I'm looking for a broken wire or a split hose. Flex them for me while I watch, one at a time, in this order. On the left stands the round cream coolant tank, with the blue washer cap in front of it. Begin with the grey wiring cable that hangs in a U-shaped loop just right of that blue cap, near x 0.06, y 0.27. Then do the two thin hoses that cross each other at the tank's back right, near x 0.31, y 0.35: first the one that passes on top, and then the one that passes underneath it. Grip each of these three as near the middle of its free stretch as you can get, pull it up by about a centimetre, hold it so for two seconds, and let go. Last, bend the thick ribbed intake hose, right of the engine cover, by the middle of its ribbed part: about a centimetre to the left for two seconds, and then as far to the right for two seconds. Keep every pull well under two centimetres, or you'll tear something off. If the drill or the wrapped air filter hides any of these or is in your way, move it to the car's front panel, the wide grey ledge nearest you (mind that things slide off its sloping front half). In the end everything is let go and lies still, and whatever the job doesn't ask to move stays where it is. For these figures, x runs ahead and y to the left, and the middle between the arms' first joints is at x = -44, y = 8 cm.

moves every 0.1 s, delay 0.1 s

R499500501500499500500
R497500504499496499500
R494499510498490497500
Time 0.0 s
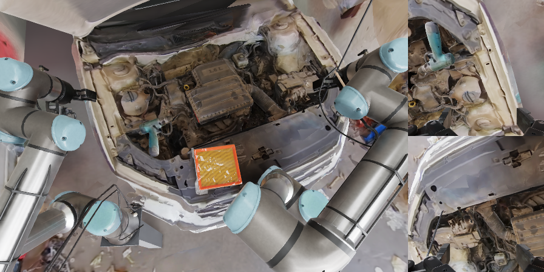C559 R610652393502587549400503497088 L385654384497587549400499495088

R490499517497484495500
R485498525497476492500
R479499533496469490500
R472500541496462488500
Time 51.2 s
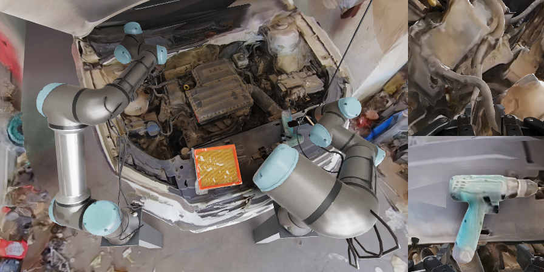C559 R607720402480589542407496463088 L417727481502600495443497418036

L494501516495543494500
L494501515496542493500
L493501514496541493500
L493502512497538493500
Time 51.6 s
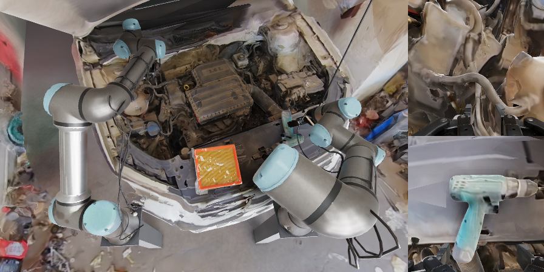C559 R607720402480589542407496463088 L416727484505599490418499443036

L494502510497533493500
L494502508498527494500
L496501506499520496500
L496501504499513497500
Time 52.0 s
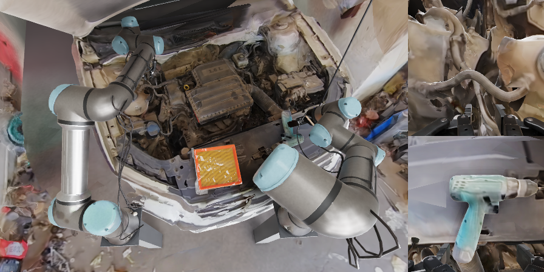C559 R607720402480589542407496463088 L415727487508599487406503466036

L497501502500508498500
L498501501500504499500
hold
hold
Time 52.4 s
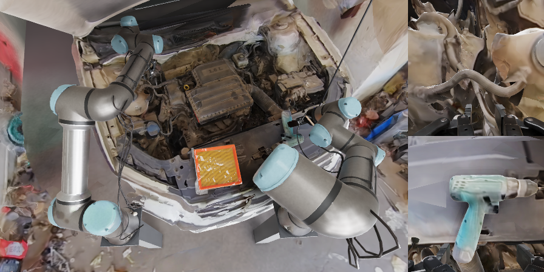C559 R607720402480589542407496463088 L415727487508599486404504473036

hold
L499507500
L500512499
L501518498
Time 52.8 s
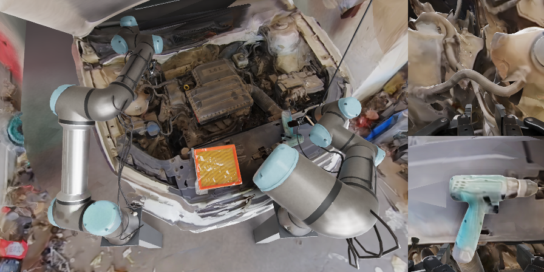C559 R607720402480589542407496463088 L414728487508599486404504473036

L501522497
L501523497
L502524496
L502518497
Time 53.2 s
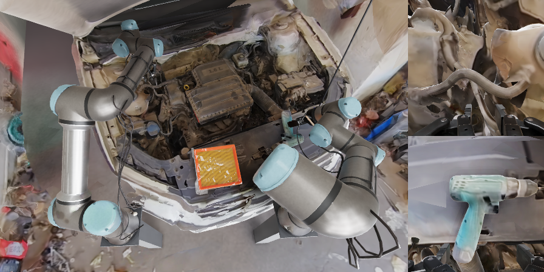C559 R607720402480589542407496463088 L414733487508599486404504473036

L502518497
L503517497
L503517497
L503517497
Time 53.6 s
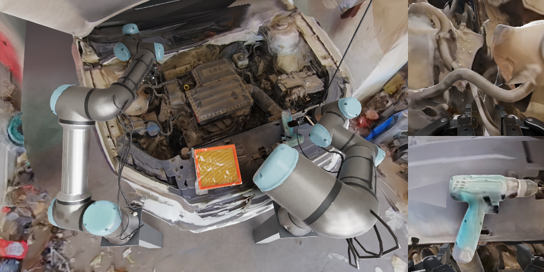C559 R607720402480589542407496463088 L414737486508599486404504473036

L503516497
L502515497
L502514497
L502513497
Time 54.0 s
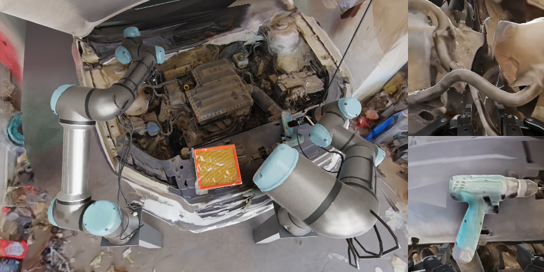C559 R607720402480589542407496463088 L415741486508599486404504473036

L502511498
L502510498
L502509498
L502508498
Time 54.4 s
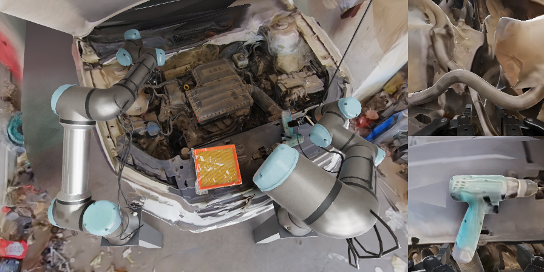C559 R607720402480589542407496463088 L415744485508599486404504473036

L502508498
L502507498
L502506499
L502506499
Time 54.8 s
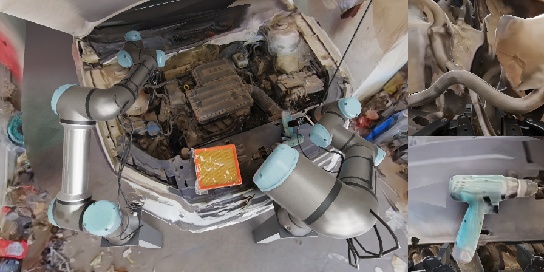C559 R607720402480589542407496463088 L415745485508599486404504473036

L502505499
L502504499
L502504499
L502504499
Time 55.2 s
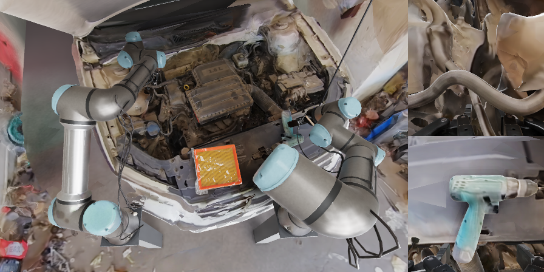C559 R607720402480589542407496463088 L415746485508599486404504473036

L502504499
L502504498
L502504498
L502505498
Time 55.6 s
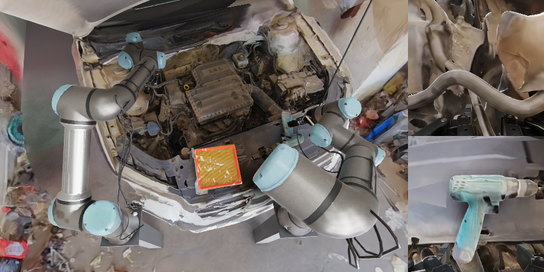C559 R607720402480589542407496463088 L415747485508599486404504473036

L502504499
L502504499
L502503499
L502503499
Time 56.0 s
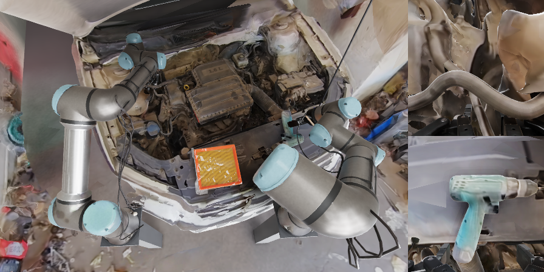C559 R607720402480589542407496463088 L415748485508599486404504473036

L502502499
L502501499499499500465
L501501499499499500465
L501500499499500500465
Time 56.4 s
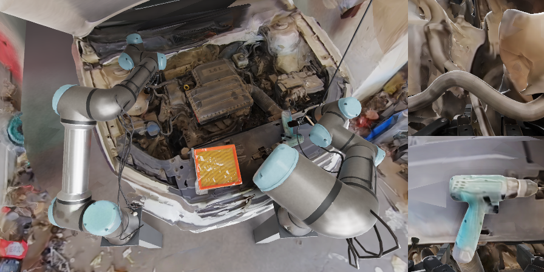C559 R607720402480589542407496463088 L416749484508599486404504473036

hold
L500499500500500500472
L499499501500500500482
L499500501500500500483
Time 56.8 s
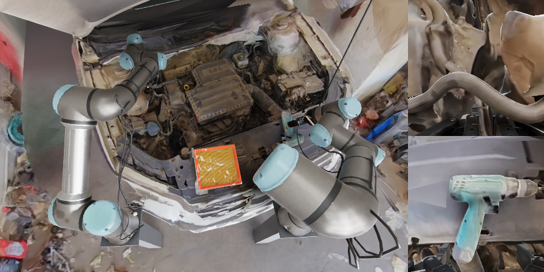C559 R607720402480589542407496463088 L416749484508599485404504472018

L499500501500500500483
L500496502
L500492502
L501489503
L502486504
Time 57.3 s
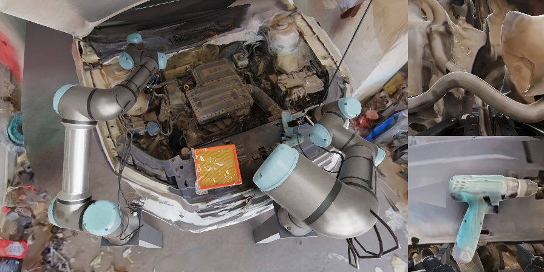C559 R607720402480589542407496463088 L416748484508598485404504472017

L502487504
L501487504
L501490504
L500491504
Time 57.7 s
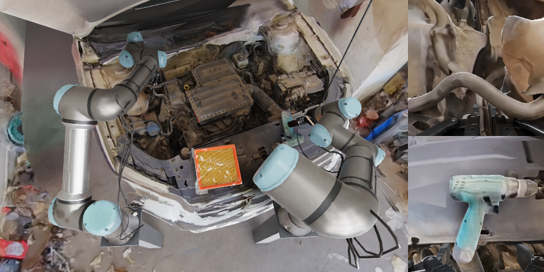C559 R607720402480589542407496463088 L417746484508598484404504472015

L500493504
L500494504
L499494504
L499495504
L499495504
L499495504
L499495503
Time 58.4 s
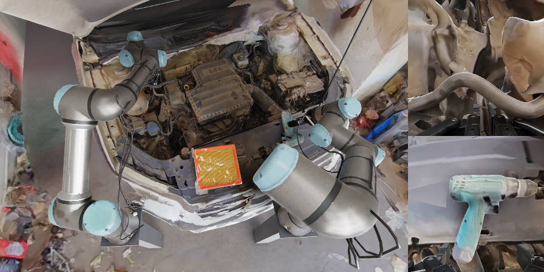C559 R607720402480589542407496463088 L417746484508598484404504472015

L499495503
L499495503
L499495503
L499495503
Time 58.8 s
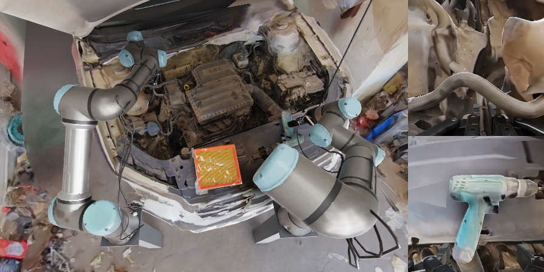C559 R607720402480589542407496463088 L417746484508598484404504472015

L499495503
L499495504
L499495504
L499495504
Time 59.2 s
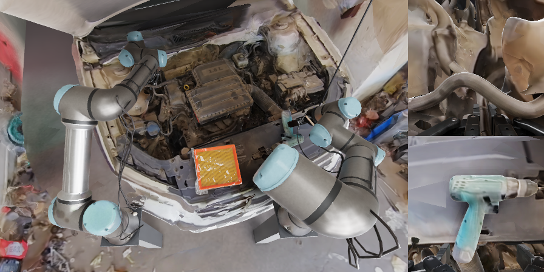C559 R607720402480589542407496463088 L417746484508598484404504472015

L499495504
L499495503
L499495503
L499495503
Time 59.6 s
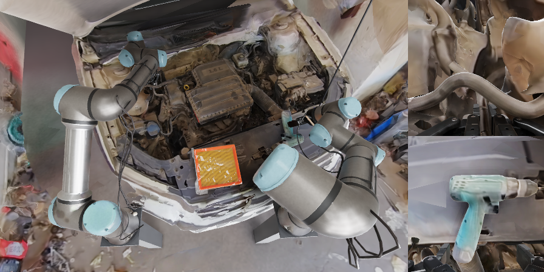C559 R607720402480589542407496463088 L417746484508598484404504472015

L499495503
L499495503
L499494504
L499494504
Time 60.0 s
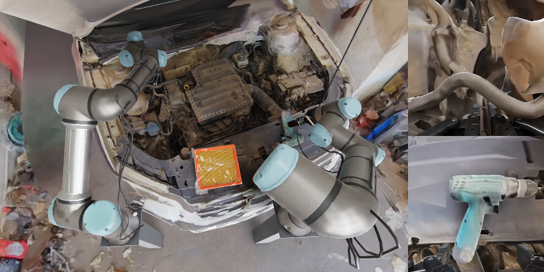C559 R607720402480589542407496463088 L417746484508598484404504472015

L499494504
L499494503
L499495503
L498500502
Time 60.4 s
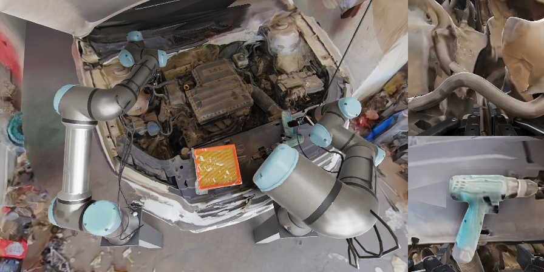C559 R607720402480589542407496463088 L417746484508598484404504472015

L497506501
L496511500
L496509500502500500521
L496506500501500500521
L497503500501500500521
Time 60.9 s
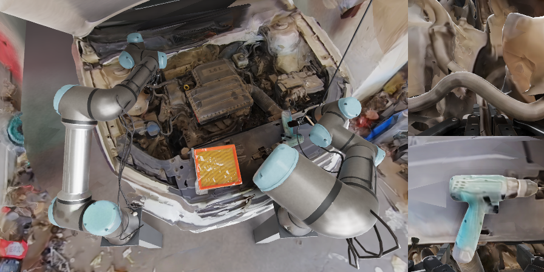C559 R607720402480589542407496463088 L416748484509599485404504472015

L497502500501500500521
L497493501500500500520
L497485502
L496470504
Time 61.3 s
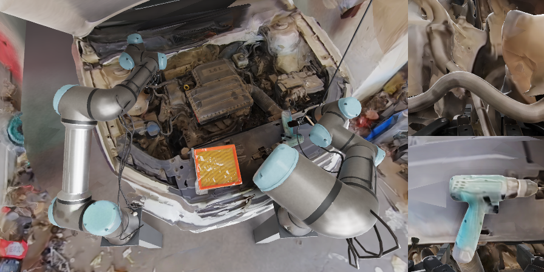C559 R607720402480589542407496463088 L416749484508599485404504472036

L496456507
L495441509
L495430511
L495427505501501500540
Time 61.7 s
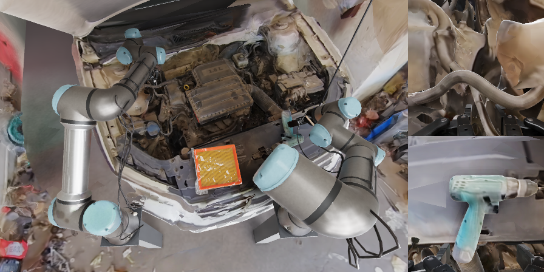C559 R607720402480589542407496463088 L415738486508598485404504472036

L496427498501501500540
L497429485501500500540
L498431473501500500540
L499448476501500500540
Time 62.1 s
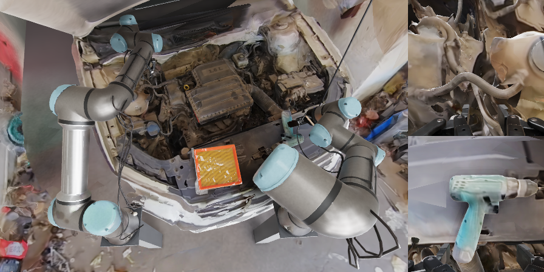C559 R607720402480589542407496463088 L414722485508599485404504473058

L500464481500500500530
L500479488500500500516
L500489494500500500513
L500494497500500500510
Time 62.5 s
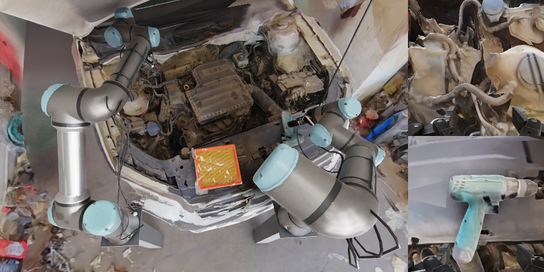C559 R607720402480589542407496463088 L414714481508599485404504472084

L500496498
L500497499
L500498499
hold
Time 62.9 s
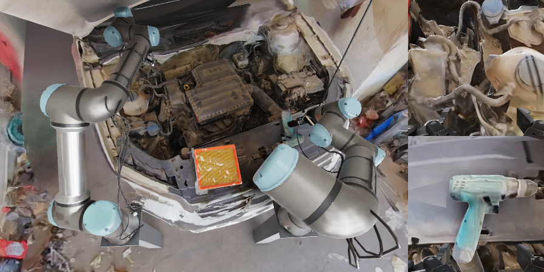C559 R607720402480589542407496463088 L414713480508599486404504472088

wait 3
R501500503
R503499511497498499500
R506498526493496497500
R509499545488493494500
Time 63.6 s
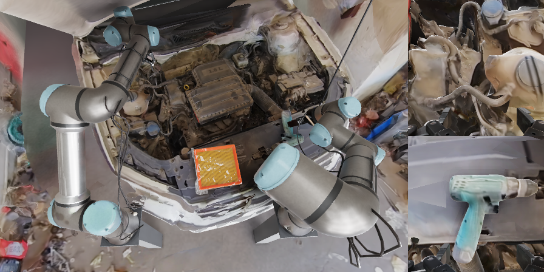C559 R608720405480590539408496462088 L414712480508599486404504473088

R508504566484490491500
R503513587482488488500
R492525605480486485500
R478538618481485482500
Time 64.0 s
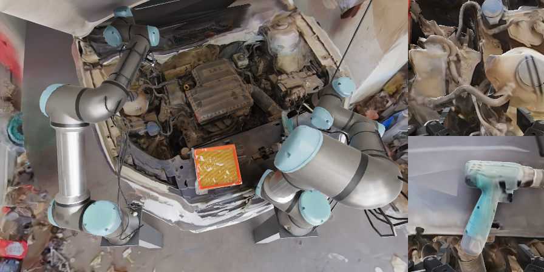C559 R609721420484595527411498455088 L414712480508599486404504473088

R478534595486489485500
R465543597487489484500
R455550594489489484500
R446555592491489483500
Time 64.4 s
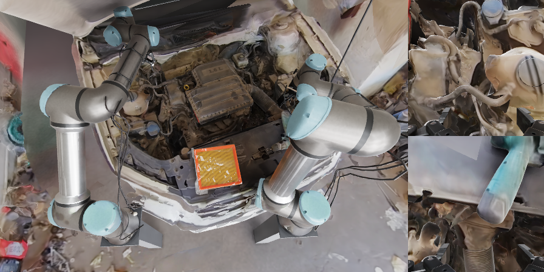C559 R602730444496599514416504446088 L414712480508599486404504473088

R444554582492490484500
R451545563495492487500
R465531541497494491500
R478519524498497495500
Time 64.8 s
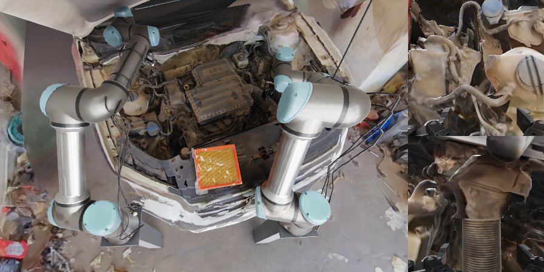C559 R589742462507599508421511439088 L414713480508599486404504473088

R488510512499498497500
R494505506
R497503502
R499501501
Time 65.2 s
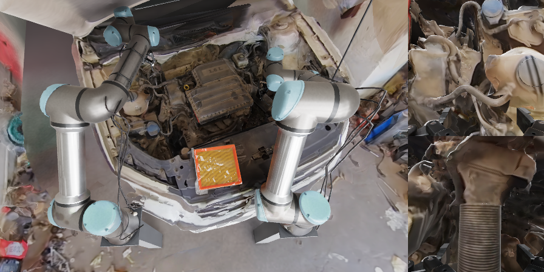C559 R586745465510599507422512438088 L414713480508599486404504473088

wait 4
R501506500
R503512501
R504517501
R505521501
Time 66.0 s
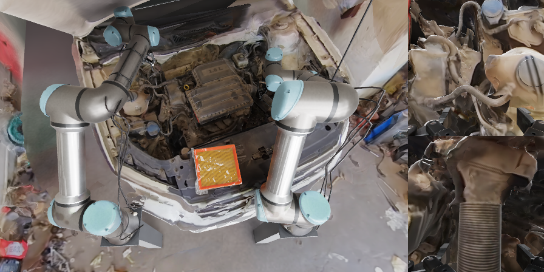C559 R586747465510599507423512438088 L414713480508599486404504473088

R505522501
R504519501
R504518501
R503517501
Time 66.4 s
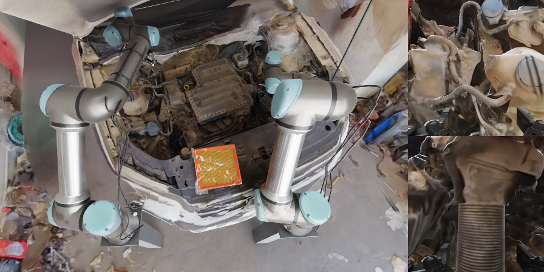C559 R587751465510599507423512438088 L414713480508599486404504473088

R503516501
R503516501
R502515501
R502514501
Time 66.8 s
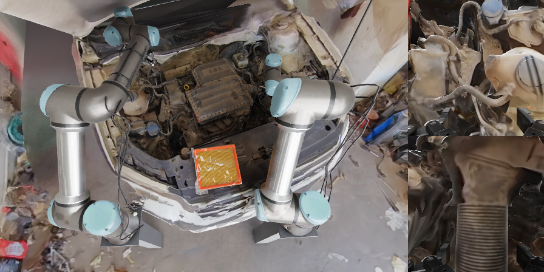C559 R587755466510599507423512438088 L414713480508599486404504473088

R502513500
R502512500
R502511500
R502510500
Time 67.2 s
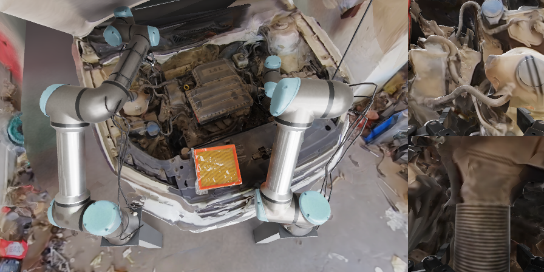C559 R588758466510599507423512438088 L414713480508599486404504473088

R502509500
R502508500
R502507500
R502506500
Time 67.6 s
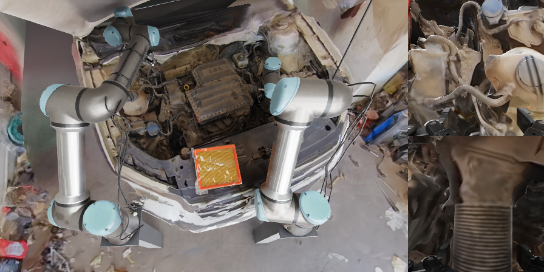C559 R588760466510599507423512438088 L414713480508599486404504473088

R501506500
R501505500
R501504500
R501504500
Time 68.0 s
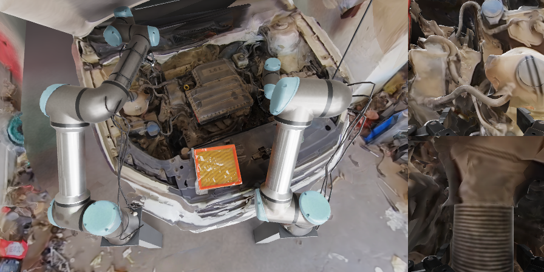C559 R588761466510599507423512438088 L414713480508599486404504473088

R501504500
R501504500
R501504500
R501504500
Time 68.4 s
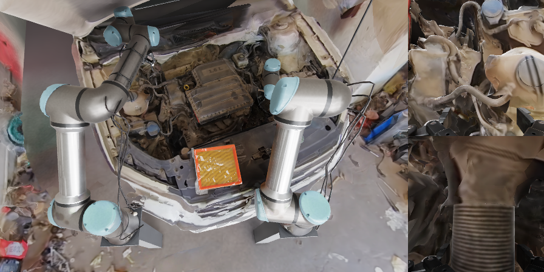C559 R588762466510599507423512438088 L414713480508599486404504473088

R501504500
R501504500
R501504500
R501503500
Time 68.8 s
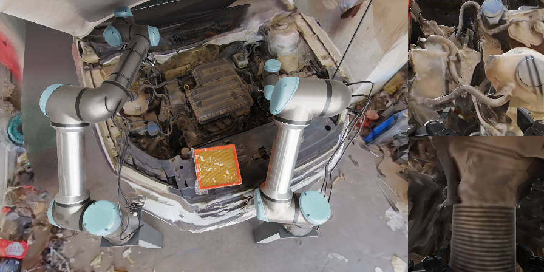C559 R588763466510599507423512438088 L414713480508599486404504473088

R501502500
R501501500500500501460
R501501500500500501460
R501501500500500501460
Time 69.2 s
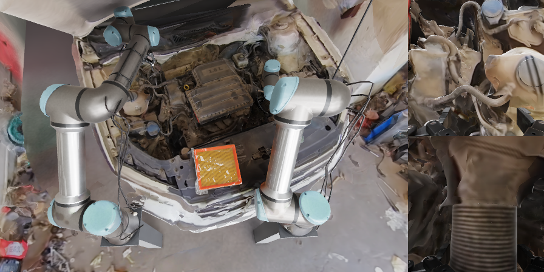C559 R588763466510599507422512438088 L414713480508599486404504473088

hold
R500500500500500500460
R500500500500500500460
R500500499500500500460
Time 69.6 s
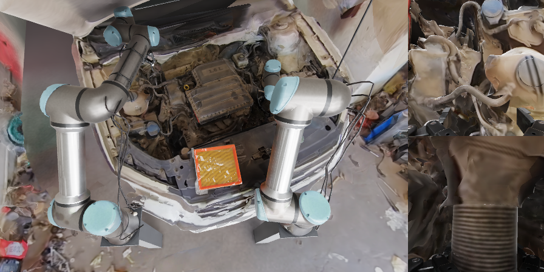C559 R588763466509599508422512438076 L414713480508599486404504473088

R500500499500500500460
R498500498
R497500498
R496500497
R496499496
